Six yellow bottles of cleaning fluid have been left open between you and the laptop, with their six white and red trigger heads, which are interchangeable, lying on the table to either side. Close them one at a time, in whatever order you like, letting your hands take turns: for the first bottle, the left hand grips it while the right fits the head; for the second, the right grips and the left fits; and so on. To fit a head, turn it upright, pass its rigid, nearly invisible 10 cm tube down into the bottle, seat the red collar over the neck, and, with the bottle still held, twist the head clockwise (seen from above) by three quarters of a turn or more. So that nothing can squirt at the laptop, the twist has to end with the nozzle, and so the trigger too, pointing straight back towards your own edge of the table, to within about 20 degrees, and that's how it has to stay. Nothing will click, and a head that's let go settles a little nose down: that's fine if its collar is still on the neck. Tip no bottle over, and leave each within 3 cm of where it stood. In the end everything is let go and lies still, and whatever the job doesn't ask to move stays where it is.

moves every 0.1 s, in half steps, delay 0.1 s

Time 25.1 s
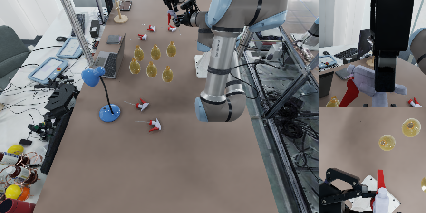C555 R519640526534592481446536576049 L520649526446537575575481563035

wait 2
R500504498502506500500
R500508498504510500500
R500508498504510500500
R500506498504508500500
R500504498502504500460
R500502498500502500460
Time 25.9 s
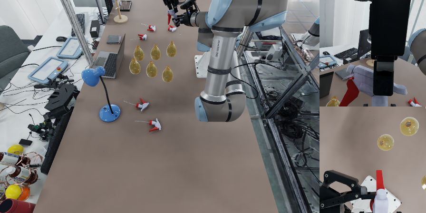C555 R519641526534592481449535579049 L520649526446537575575481563035

R498500500500500500460 L502500500
hold
R498498500500500500460
R498498500500500500475
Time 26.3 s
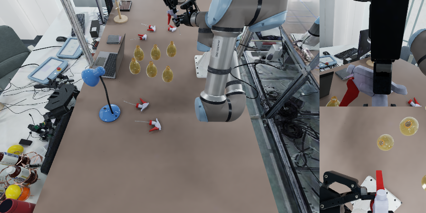C555 R519641526534592481450535579022 L520649526446537575575481563035

R498498500500500500483 L500498500500500500517
R498498500500500502483 L500498500500500500517
R498498500500500502483 L500498500500500500517
R498496500 L500498500500500500517
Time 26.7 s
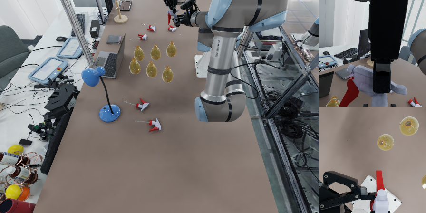C555 R519641526534592481450535579018 L521649526445537575575481564037

R500496500 L500498500500500500513
R500496500
R494474503 L520476474
R487454507 L539454446
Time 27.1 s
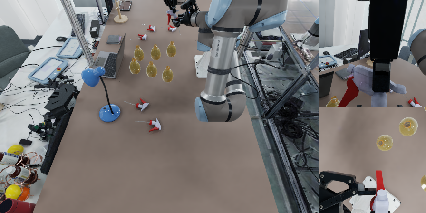C555 R519641526533592481449534579018 L521649526446537575575481563052

R479436512 L557436421500500500535
R473424514 L568424404500500500535
R477440512 L553438421500500500535
R485458509 L537456444500500500535
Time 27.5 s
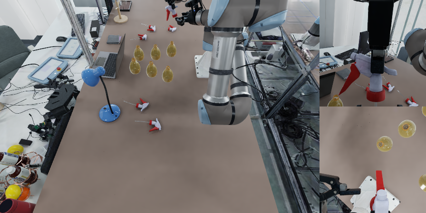C555 R516634527533593481449534579018 L527642518446537576575481563059

R491476507 L519476466500500500522
R496490504 L509488483500500500506
R498496502 L503496492
L502498496
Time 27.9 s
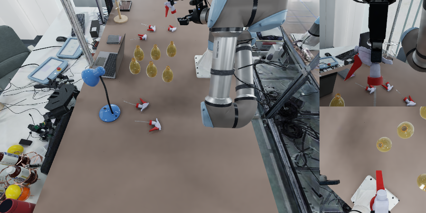C555 R515630528533593481449534579018 L530638513446537576575480563087

hold
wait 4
R494504497500498500490
R473516488498490504490
R442532477497478512490
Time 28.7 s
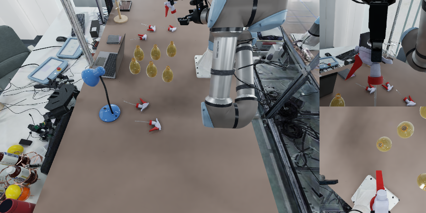C555 R515630528533592481449534579018 L530638512446537576575480563087

R404554464496464520490
R367578454496448526490
R335600446497436532490
R310622443497424536490
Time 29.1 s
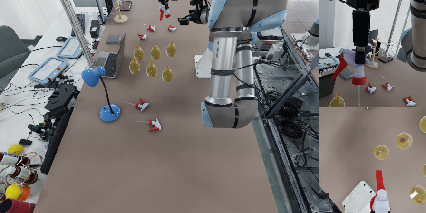C555 R504636524529594484437531571018 L530638512446537576575481563087

R292640446497416538490
R285652453499412538490
R334620467501430530490
R339624474502430528490
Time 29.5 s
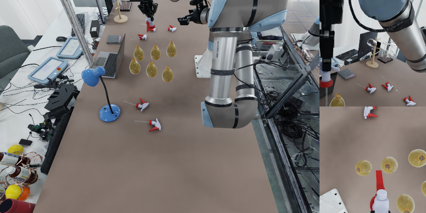C555 R480651518518598491414520546018 L530638512446537576575480563087

R344624482504432528490
R344630486506432528490
R353626493506434526490
R375610497508442521490
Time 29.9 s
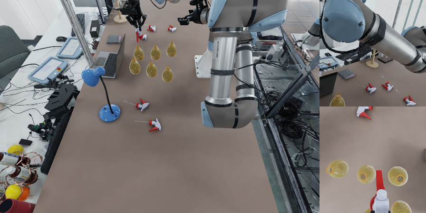C555 R461666516508600496402509520018 L530638512446537576575480563087

R407584498505456516490
R442556499505470512490
R468534497503482506490
R486518497500490504490
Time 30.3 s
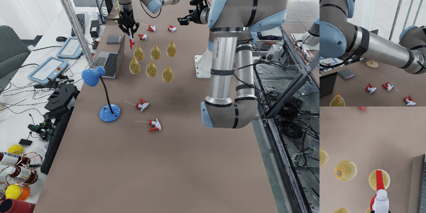C555 R448677516501600500400501500018 L530638512446537576575480563087

R494510497
R500504496
R502504496
R502504498
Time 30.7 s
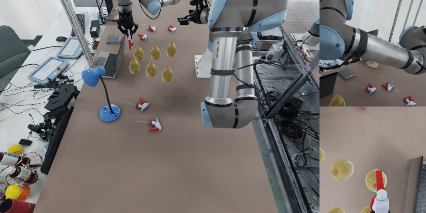C555 R446678516500600500400500497018 L530638512446537576575481563087

R502504500
hold
hold
hold
L498506502
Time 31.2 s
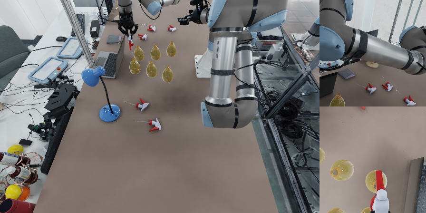C555 R447679515500600500400500497018 L530638512446537576575480563087

L493522507496496496500
L485546515493492493500
L472578525487484487500
L457606532482478483500
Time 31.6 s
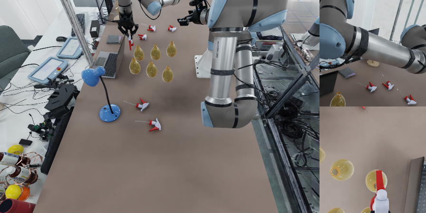C555 R447679515500600500400500497018 L530640513445538574574480564087

L439634536478468478500
L421656535476460476500
L402672529473450472500
L381680521471442472500
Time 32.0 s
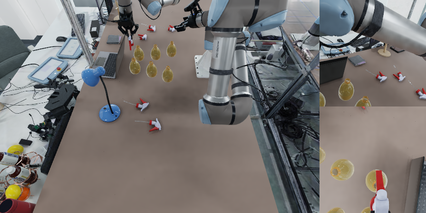C555 R447679515500600500400500497018 L524655517441549564564480574087

L364680506471432472500
L348674489472424474500
L337660470474418478500
L329642453474412482500
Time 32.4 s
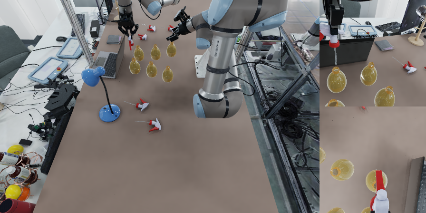C555 R447679515500600500400500497018 L509677519434563540540484590087

L328620437477410488500
L333596427479408492500
L342570418482410498500
L356548414484416501500
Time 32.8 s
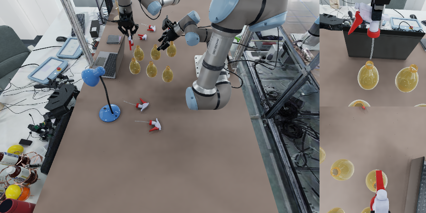C555 R447679515500600500400500497018 L489693512429570508504492600087

L372528415486422505500
L393514421489432507500
L414504433491446507500
L437498451493460507500
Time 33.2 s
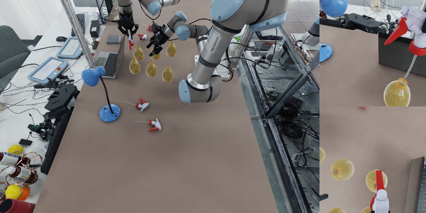C555 R447679515500600500400500497018 L473698502430569480471498596087

L461496467494474505500
L476496482496484502500
L487498491498492502500
L492498497
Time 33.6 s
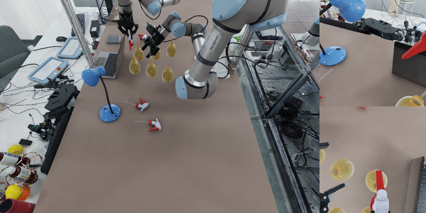C555 R447679515500600500400500497018 L467698497432567469459500591087

L494498499
L496498498
L496498500
hold
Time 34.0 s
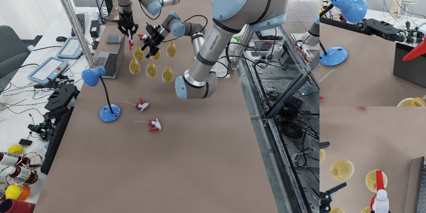C555 R447679515500600500400500497018 L467698497432566468458500591087

L497506506
L492522519500496500500
L481548540498490502500
L474574565498484504500
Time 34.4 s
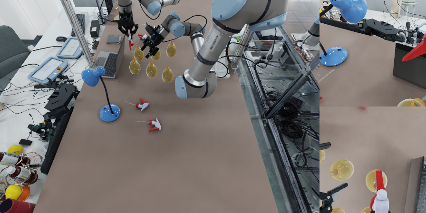C555 R447679515500600500400500497018 L466698498432566468457500590087

L467598585497478506500
L465614600495474507500
L465622605495472508500
L469620605493472509500
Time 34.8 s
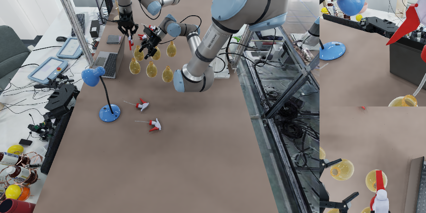C555 R447679515500600500400500497018 L462709507434564461450500586087

L474612597493474511500
L482598586493476511500
L488580569495480510500
L494558551497486508500
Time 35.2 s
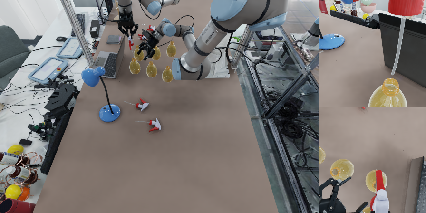C555 R447679515500600500400500497018 L458722518436560452440501580087

L499538534498490504500
L502522520
L505512512
L505508508
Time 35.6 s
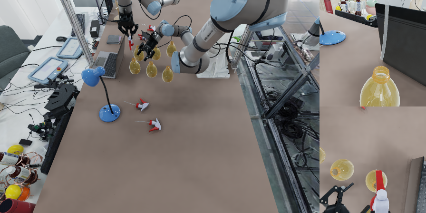C555 R447679515500600500400500497018 L457727523437557448436500577087

L507506505
L507504505
L506504503
L504502504
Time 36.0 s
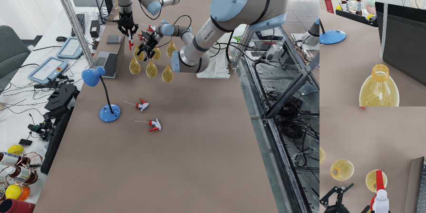C555 R447679515500600500400500497018 L457728523437557447436500576087

hold
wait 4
L481524490
L445578467
L408628438
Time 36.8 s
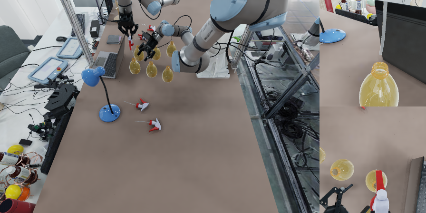C555 R447679515500600500400500497018 L457729524437558448436500577087

L397638423
L416612433
L443574451
L467542467
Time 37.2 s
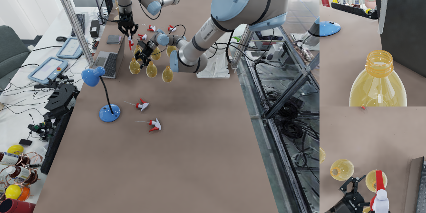C555 R447679515500600500400500497018 L447744517437558448436500577087

L482520480
L491510487
L495504490
L497500494
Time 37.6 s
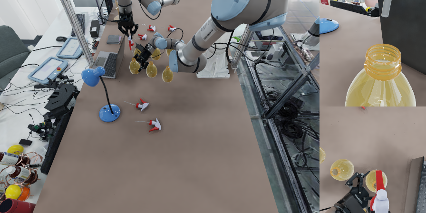C555 R447679515500600500400500497018 L444747515437558448436500577087

hold
hold
hold
L502498502
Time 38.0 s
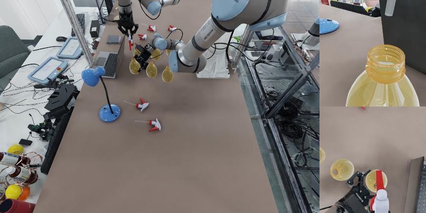C555 R447679515500600500400500497018 L444748514437558447436500577087

L502498504
L502498504
hold
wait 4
R500500498500476500490 L502502502500502500473
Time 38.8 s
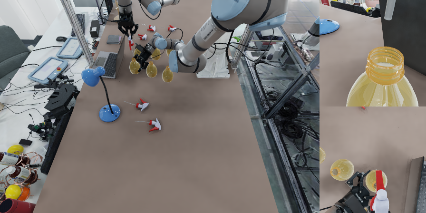C555 R447679515500600500400500497018 L444747514437558447436500577087

R500500498500450500490 L500502502500502500473
R500500500500424500490 L500500500500502500473
R500500498500408500490
R500500500500426500490 L500500498498500500479
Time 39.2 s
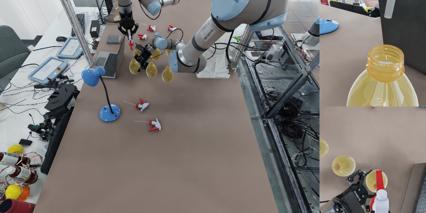C555 R446679515500600500402500480018 L444747514437558448436500577082

R500500500500448500490 L500500498498500500479
R500500500500470500490 L500500498498500500479
R500500500500486500490
R500500500500494500490
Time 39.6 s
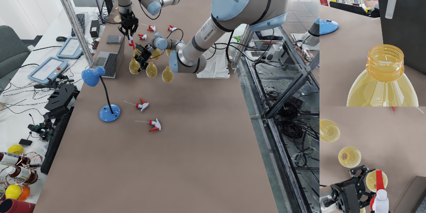C555 R446679515500600500410500456018 L444747514437557448436500577081

hold
hold
hold
hold
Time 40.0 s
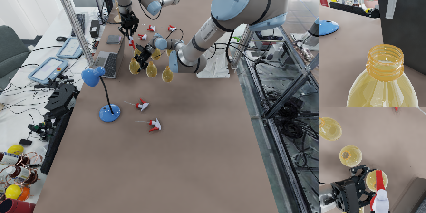C555 R446679515500600500412500453018 L444747514437557448436500577081

R498536496
R493618493
R493700493
R500726496
R502686500
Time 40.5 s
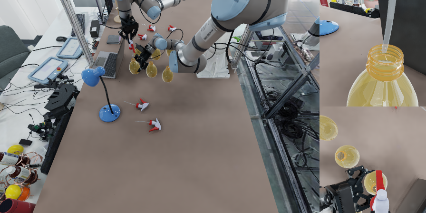C555 R445689514500600500411500454018 L444747514437557448436500577081

R504626502
R504574504
R504540504
R504522504
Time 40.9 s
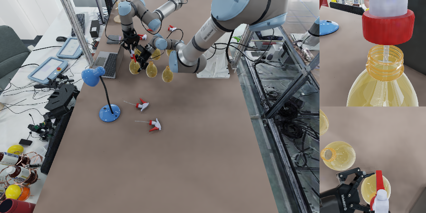C555 R445706514500600500411500454018 L444747514437557448436500577081

R504514502
R504510502
R502506502
hold
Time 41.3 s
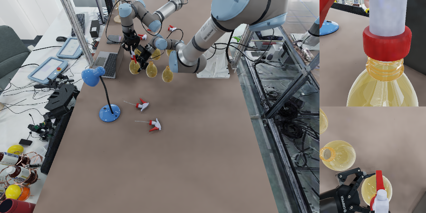C555 R446708514500600500411500454018 L444747514437557448436500577081

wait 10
R500498498
R500500496
R500500496
R500502496
R500504496
R500506496
R500506496
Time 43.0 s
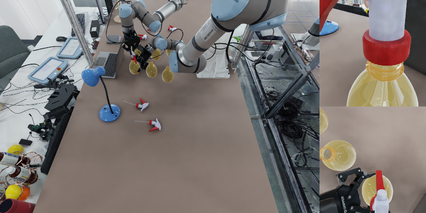C555 R446709515500600500411500454018 L444747514437557448436500577081

R500508496
R502508496
R502508498
R502508500
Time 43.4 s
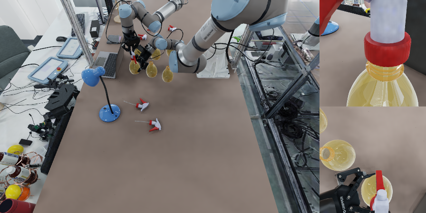C555 R446709515500600500411500454018 L444747514437557448436500577081

R504510500
R504510500
R504512502
R504514502
R504516502
R504514502502546498490
R504512502502592498490
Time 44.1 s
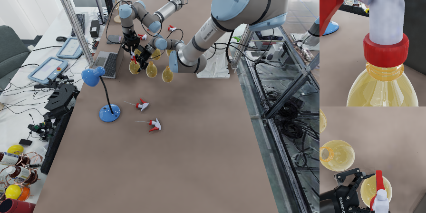C555 R446710514500600499411500455018 L444747514437557448436500577081

R504510502500636498490
R504508500500664500490
R504504498500680500490
R504504498500686500490
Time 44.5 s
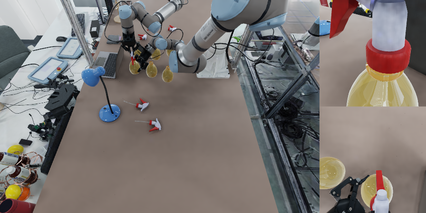C555 R445711515500600500400500501018 L444747514437557448436500577081

R504504498500692500490
R504504498500698500490
R504504498500704500490
R504504498500710500490
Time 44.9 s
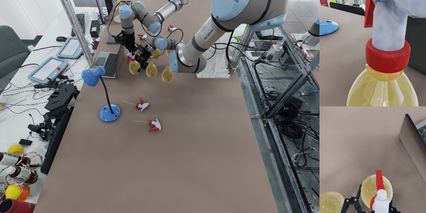C555 R445711515500600500431500573018 L444747514437557448436500577081

R504504498500716500490
R504504498500722500490
R504504498500728500490
R504504498500732500490
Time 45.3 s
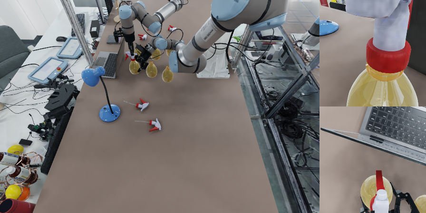C555 R445711515500600500487500599018 L444747514437557448436500577081

R504504498500738500490
R504504498500744498490
R502504498500750498490
R502504496500754498490
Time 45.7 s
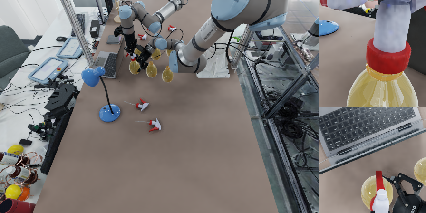C555 R446711515499600500555500584018 L444747514437557448436500577081

R502502496500760498490
R500502496500766500490
R500502498500772500490
R500502498500778500490
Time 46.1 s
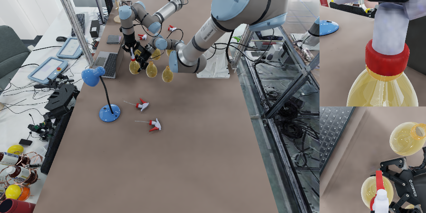C555 R446711515500600500596500527018 L444747514437557448436500577081

R500500498500782500490
R500500498500788500490
R500500498500794500490
R500500500500800500490
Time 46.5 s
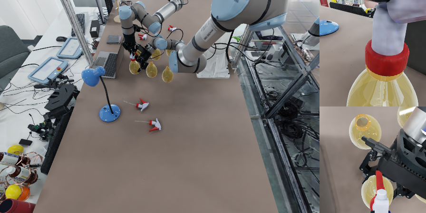C555 R446711515500600500591500458018 L444747514437557448436500577081

R500500500500758500490
R500502500500718500490
R500502500500678500490
R500502500500636500490
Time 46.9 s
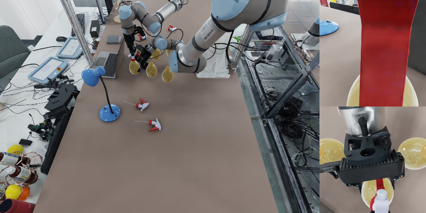C555 R446711515500600500541500409018 L444747514437557448436501577081

R500504500500596500490 L500500502502498500514
R500504502500558500490 L500500502502498500507
R500504502500530500490 L500500502502498500507
R502504502500514500490 L500500502502500500507
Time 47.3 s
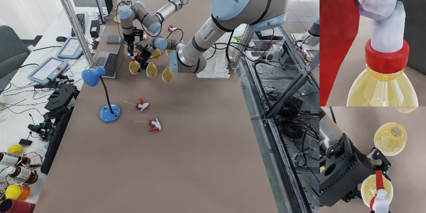C555 R446711514500600500496500400018 L444747514437557447436500577082

R502504502500506500490 L500500502500500500506
R502504502 L498498504
R500504502
R500504502
